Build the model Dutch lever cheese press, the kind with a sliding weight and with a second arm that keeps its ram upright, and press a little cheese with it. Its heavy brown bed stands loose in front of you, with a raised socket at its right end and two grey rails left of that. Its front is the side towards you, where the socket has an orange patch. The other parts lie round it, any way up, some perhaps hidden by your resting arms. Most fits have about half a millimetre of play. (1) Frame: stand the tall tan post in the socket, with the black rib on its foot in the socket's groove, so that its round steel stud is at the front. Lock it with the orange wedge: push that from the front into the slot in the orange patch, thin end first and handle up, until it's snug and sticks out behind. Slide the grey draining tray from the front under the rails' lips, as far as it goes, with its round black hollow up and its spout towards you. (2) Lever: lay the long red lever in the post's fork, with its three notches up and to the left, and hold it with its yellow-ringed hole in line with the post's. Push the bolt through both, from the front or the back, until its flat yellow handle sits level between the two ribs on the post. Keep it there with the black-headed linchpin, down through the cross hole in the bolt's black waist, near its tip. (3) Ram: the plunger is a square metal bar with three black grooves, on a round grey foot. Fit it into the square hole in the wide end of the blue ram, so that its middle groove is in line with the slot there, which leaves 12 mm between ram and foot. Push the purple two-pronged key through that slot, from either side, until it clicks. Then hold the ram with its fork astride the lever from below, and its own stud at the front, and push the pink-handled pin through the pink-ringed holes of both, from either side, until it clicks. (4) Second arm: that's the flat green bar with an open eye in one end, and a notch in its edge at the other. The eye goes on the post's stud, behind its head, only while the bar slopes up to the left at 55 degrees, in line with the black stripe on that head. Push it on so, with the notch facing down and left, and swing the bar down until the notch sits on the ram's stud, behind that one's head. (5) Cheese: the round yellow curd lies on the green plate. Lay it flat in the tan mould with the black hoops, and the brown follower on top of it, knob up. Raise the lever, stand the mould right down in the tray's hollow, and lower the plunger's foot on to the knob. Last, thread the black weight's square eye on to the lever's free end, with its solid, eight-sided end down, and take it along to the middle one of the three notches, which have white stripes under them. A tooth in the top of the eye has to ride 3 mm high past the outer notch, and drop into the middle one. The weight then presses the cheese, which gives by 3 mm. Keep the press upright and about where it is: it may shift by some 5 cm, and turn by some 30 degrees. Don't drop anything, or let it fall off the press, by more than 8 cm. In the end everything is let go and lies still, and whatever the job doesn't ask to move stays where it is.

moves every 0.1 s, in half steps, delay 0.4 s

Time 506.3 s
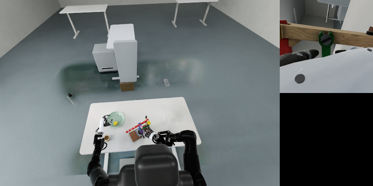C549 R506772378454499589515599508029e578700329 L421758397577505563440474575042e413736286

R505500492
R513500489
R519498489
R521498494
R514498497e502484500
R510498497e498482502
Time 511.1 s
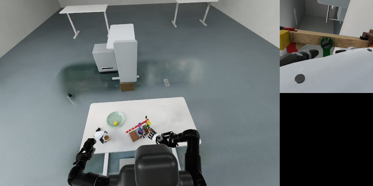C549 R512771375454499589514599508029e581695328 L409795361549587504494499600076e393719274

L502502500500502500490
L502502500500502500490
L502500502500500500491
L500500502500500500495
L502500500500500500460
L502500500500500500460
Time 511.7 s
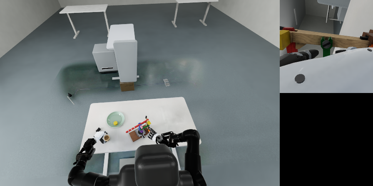C549 R512771375454499589514599508029e581695328 L409796361549587503495499600067e393719274

L500500500500500500460
L500500500500500500460
L500502500500500500460
L500490500
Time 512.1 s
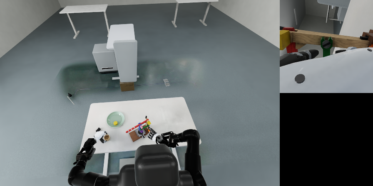C549 R512771375454499589514599508029e581695328 L409796361549587503495499600055e393719274

L500476500
L496480500
L494482498
L496476498
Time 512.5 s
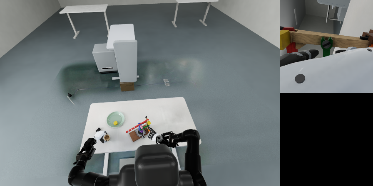C549 R512771375454499589514599508029e581695328 L409796361549587503495499600055e393719274

L496470500
L496482500
L496494500
hold
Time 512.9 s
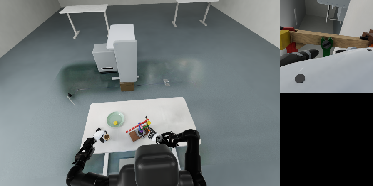C549 R512771375454499589514599508029e581695328 L410792361550587503495499600055e392717273

hold
hold
hold
R530494500502502496500
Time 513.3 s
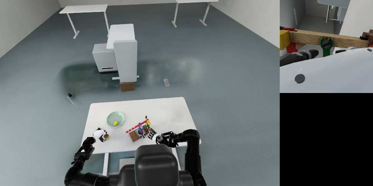C549 R512771375454499589514599508029e582695328 L409789361549587503495499600055e391715272

R558488500504504494500
R546488503504504496500
R545486511504506494500
R557482516505508492500e515470493
R569480521507510490500e517464491
R562474525509510491500
R564476525509510491500
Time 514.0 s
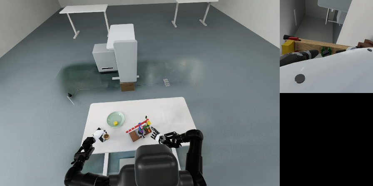C549 R520770375456499590518598510029e586692327 L409788361549587503495499600055e391715272

R568478525507510490500
R543486517504506494500
R541484517506506494500
R555482522507510492500e502476494
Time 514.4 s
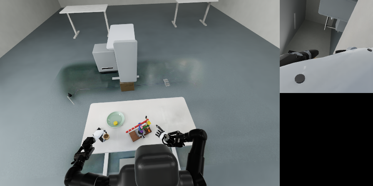C549 R533767379461498592526596513029e589687325 L409788361549587503495499600055e391715272

R568478527507512490500e503470492
R535480521506506494500
R537482521506506494500
R552482524507508490500
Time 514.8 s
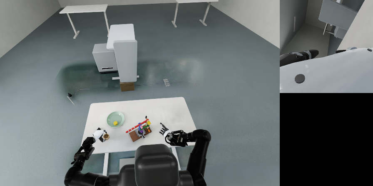C549 R544764383466497594532594514029e593684323 L409788361549587503495499600055e391715272

R566478529509510489500
R541484519506506494500
R541484519504508494500e496484498
R554482524507510490500e494482498
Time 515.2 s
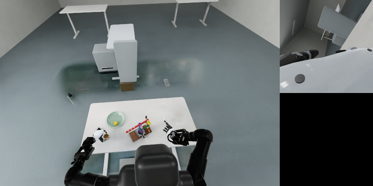C549 R553761387471495596538591516029e594680322 L409788361549587503495499600055e391715272

R558474530511510489500
R535484519506506494500
R537486519504506494500
R547484522505506492500
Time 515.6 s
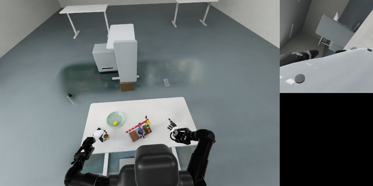C549 R564759391477493597545588517029e595678321 L409788361549587503495499600055e391715272

R549484522507508492500
R537488517504506494500e490492503
R529492512502504494500e486490505
R517488513504502494500
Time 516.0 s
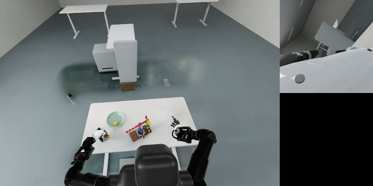C549 R573755396481490598550584518029e595676320 L409788361549587503495499600055e391715272

R515490511
R516494507502504498500
R514494507
R512496507502502498500
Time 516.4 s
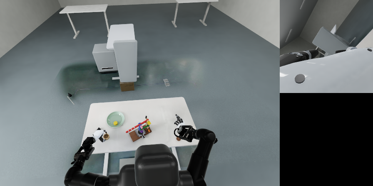C549 R581753399485488598555581519029e594675320 L409788361549587503495499600055e391715272

R512496505e488496505
R514498505502502496500e486494505
R502494506
R500496504
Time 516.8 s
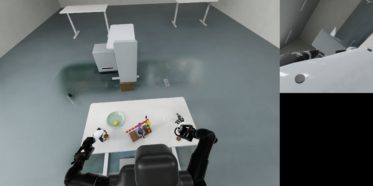C549 R583752401487487598557580519030e594675320 L409788361549587503495499600055e391715272

hold
hold
hold
L528502496498508498490e502502504
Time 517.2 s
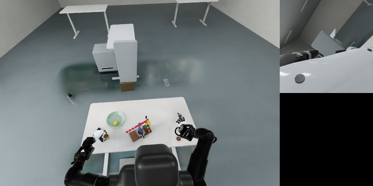C549 R585752402487486598558579519030e593674321 L409788361549587503495499600055e391715272

L605508486490528493490e506506521
L701510465485556491490e517510543
L764496435483580491490e525512564
L775480394481596493490e532506577
L743468358482602499490e540500585
L688464340487600507490e542492581
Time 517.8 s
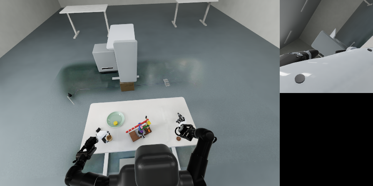C549 R586752402487486598558579519030e593674321 L422791357551586491509506599055e392715275

L624466347491590511490e541486573
L571472377495570510490e536484559
L533482428501544508490e523488536
L514490475502518502490e511494517
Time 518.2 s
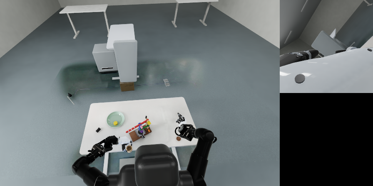C549 R586752402487486598558579519030e593674321 L470790329529580447568522570055e398716289

L506496496
L504498500
hold
hold
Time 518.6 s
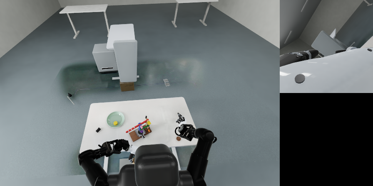C549 R586752402487486598558579519030e593674321 L482786307499578438589529535055e403714299

L515502511502498498490e508504507
L549510542509490493490e528512522
L592518579515480485490e553522538
L625520606519472481490e579528548
L640516617522466480490e596528551
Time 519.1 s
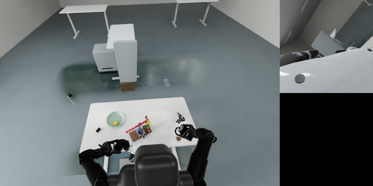C549 R586752402487486598558579519030e593674321 L483786308499578438589529535055e405714300

L640508615521464482490e603524546
L627500602519466485490e602518536
L601496576515472489490e586510524
L563496545509482493490e555504514
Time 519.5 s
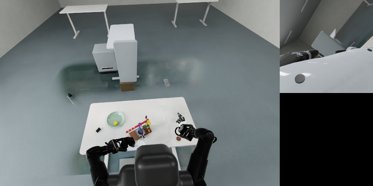C549 R586752402487486598558579519030e593674321 L502790325517584449583515553055e416718307

L529496516504494496490e524502506
L508498503
hold
hold
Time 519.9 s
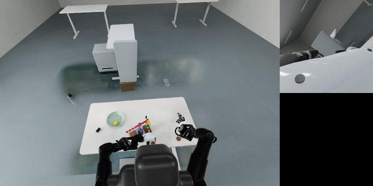C549 R586752402487486598558579519030e593674321 L524791345536587465569501573055e432721313

hold
L500510500498502502490
L498518500496502504490
L496522498
L498514498498500502490
L500512498
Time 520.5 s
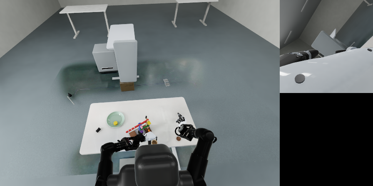C549 R586752402487486598558579519030e593674321 L526791346537587467568499574055e435722314

L500512498
L500510496498500500514
L500504498
hold
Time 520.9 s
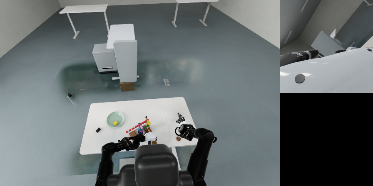C549 R586752402487486598558579519030e593674321 L525794346535587465568502573055e437722314

L500502498500500500494
L500502498500500500492
hold
hold
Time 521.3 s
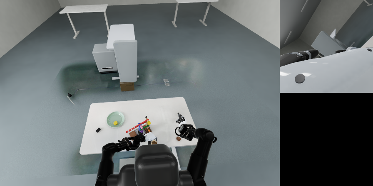C549 R586752402487486598558579519030e593674321 L525795346535587465568502573057e437723313

hold
hold
L500500500500500500510
L500500500500500500510
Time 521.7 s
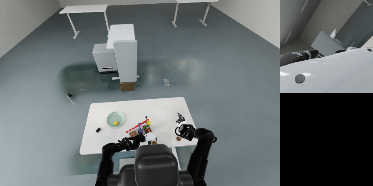C549 R586752402487486598558579519030e593674321 L526796346535587465568502573056e437723313

hold
hold
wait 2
L500500500500500500522
L500500500500500500522
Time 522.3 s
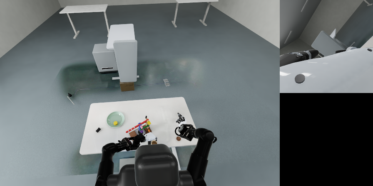C549 R586752402487486598558579519030e593674321 L526796346535587465568502573058e437723313

L500500500500500500511
hold
hold
hold
L500500502
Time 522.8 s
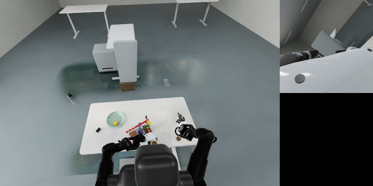C549 R586752402487486598558579519030e593674321 L526796346535587465568502573076e437723313

L498498502
L494488506
L491478509
L489478513
L489478513
L487476513
L489480513
L493490508500500502482
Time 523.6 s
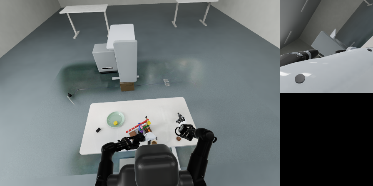C549 R586752402487486598558579519030e593674321 L525794346535587464568502573077e436722314

L498496504500500500482
L500496502500500500493
hold
hold
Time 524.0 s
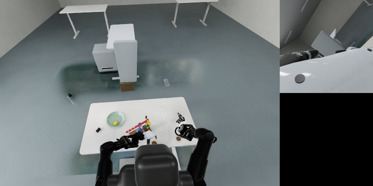C549 R586752402487486598558579519030e593674321 L523790348535587465568502573075e434719315

hold
hold
hold
hold
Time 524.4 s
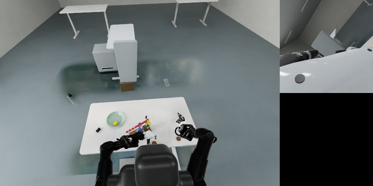C549 R586752402487486598558579519030e593674321 L523789348535587464569503573064e435718315

hold
L530454498504506494500e505488508
L595354485517520485500e520460524
L633278460529534482500e536436535
L606312446527534486500e534442529
L547418467514518495500e517470513
L509486493
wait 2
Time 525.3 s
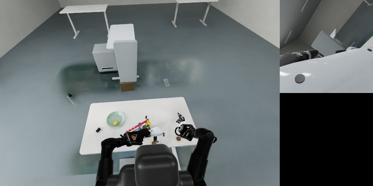C549 R586752402487486598558579519030e593674321 L540759344538587470578487562064e438712319

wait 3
L488494529504492502500e498488504
L452472607513470511500e489454511
L405430694527444516500e481416515
L371382729535430515500e477396510
L369358701535436509500e478400502
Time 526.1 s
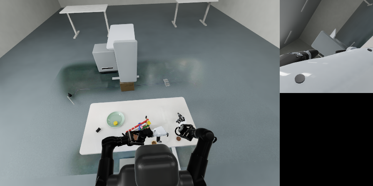C549 R586752402487486598558579519030e593674321 L543753342538588472580484558063e439707321

L406386627526456504500e486428497
L460444553512482501500e494468498
L491484511
hold
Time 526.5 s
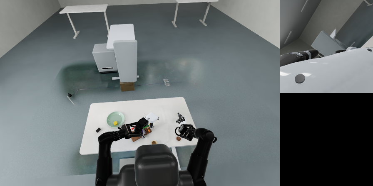C549 R586752402487486598558579519030e593674321 L525739378534594501554479581063e436694323

hold
hold
hold
L481516513494492496500e494508500
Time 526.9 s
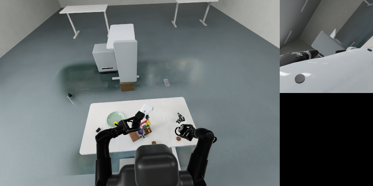C549 R586752402487486598558579519030e593674321 L517728389532594513543473586063e435686322

L435564541481472485500e480528497
L362628572468444472500e463554491
L287680582464420467500e445574482
L222708566466404469500e438584469
L317632529481440485500e459552479
L299628501487440491500e462548473
L249642483491422489500e458556465
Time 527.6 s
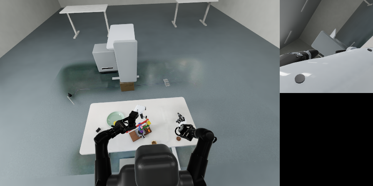C549 R586752402487486598558579519030e593674321 L499744399543590509515483597063e430692321

L301608477490444501500e468542472
L352574467496460504500e478530476
L384554471500468502500e483522481
L420538476498480504500e487514487
